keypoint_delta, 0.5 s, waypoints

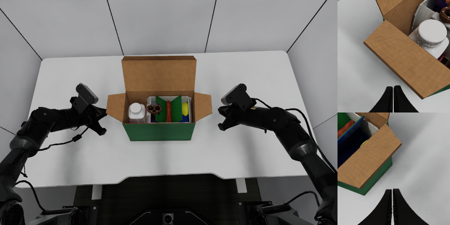R 178 667 319, -43 76 49, 77 2 64, 0. L -215 693 323, 49 73 48, 69 0 -72, 0. Camera 880, 0 91 42, 100 0 0

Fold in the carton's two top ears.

R494526509487494492485494495 L501500500504500498504500498
